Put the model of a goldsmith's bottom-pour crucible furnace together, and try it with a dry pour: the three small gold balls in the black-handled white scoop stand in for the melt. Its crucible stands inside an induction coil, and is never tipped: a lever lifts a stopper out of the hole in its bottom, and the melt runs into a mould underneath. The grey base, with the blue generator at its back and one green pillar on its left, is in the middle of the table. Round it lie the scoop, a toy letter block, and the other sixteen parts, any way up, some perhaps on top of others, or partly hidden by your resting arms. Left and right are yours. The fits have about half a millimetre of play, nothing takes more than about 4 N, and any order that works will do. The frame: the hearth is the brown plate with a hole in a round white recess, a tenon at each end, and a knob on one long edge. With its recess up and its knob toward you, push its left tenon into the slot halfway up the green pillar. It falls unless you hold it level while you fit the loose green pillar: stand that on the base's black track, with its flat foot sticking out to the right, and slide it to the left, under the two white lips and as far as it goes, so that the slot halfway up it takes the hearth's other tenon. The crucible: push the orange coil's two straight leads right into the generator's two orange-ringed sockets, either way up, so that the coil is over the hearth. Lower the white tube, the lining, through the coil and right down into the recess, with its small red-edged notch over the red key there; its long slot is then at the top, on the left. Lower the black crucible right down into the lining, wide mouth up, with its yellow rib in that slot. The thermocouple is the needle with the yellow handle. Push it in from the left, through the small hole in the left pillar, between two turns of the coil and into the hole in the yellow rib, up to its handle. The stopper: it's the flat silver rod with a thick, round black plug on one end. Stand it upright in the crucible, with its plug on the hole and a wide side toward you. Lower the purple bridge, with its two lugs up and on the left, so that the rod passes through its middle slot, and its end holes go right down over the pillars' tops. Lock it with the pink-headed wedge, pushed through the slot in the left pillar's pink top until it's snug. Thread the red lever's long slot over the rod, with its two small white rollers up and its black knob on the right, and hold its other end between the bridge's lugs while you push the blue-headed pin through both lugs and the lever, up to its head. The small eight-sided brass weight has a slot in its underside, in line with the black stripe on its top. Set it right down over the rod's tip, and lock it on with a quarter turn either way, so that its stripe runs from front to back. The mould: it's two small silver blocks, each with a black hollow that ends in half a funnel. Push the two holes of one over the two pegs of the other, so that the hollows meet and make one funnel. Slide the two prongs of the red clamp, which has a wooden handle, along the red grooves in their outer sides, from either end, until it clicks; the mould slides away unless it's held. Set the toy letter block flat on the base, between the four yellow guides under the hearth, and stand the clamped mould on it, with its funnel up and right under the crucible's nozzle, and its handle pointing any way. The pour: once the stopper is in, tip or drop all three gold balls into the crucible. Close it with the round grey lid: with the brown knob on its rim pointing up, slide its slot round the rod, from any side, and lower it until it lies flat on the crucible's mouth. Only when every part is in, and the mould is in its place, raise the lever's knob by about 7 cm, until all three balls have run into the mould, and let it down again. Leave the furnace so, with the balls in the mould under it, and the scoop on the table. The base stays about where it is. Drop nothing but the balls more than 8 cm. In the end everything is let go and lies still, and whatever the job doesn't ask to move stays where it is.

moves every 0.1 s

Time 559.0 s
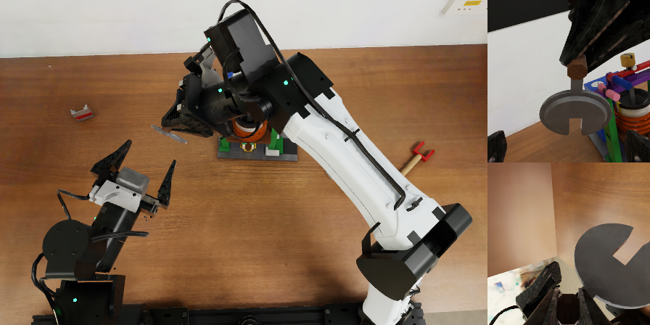C568 R466616313417556498556583500014 L460624304535500594591524466082

R514507491523499494490 L499511483498503501500
R515502487527498494490 L502507490500503501500
R517501487529498494490 L504509496499503500500
R518505488529498493490 L502511498498502500500
